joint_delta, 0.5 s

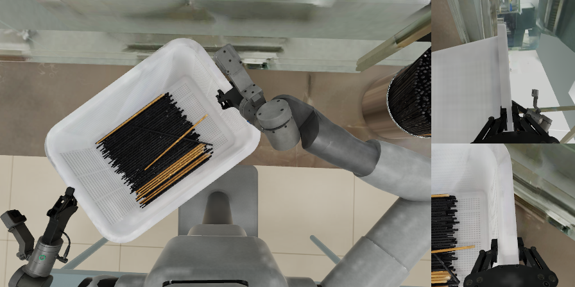R joints 90 42 -83 -110 133 49 -52, 463 -20 178, 47 36 -81, 60 -80 -1, 29. L joints 80 11 -60 -123 -129 57 -31, 191 379 192, 93 -37 -1, 0 0 100, 8. Camera 295 -6 837, 3 2 -100, 1 -100 -2

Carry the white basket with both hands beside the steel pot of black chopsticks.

R501553500455518485478471 L487520509490497499517492
